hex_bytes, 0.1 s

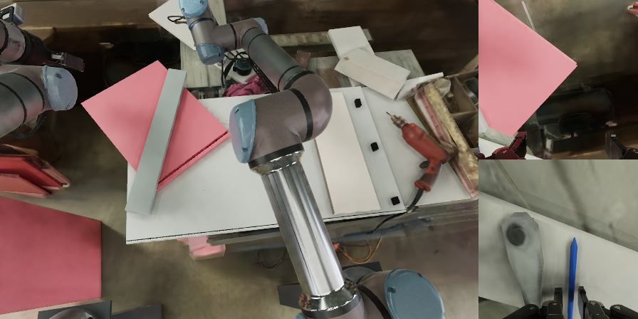R -37 760 869, 19 84 50, -95 3 32, 20. L -427 583 549, 12 85 51, -98 2 19, 87. Camera 772, 6 90 43, 100 -7 0

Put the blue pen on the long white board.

77E7D96F98008008004F5800800800800800800011
